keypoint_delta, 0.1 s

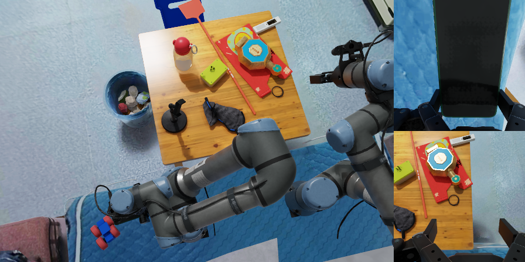R 436 939 496, -11 88 46, 98 1 21, 88. L -218 1288 83, 7 100 2, -31 0 95, 79. Camera 1357, 0 95 30, 100 0 0

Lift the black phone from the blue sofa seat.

L500489500503500486494500513
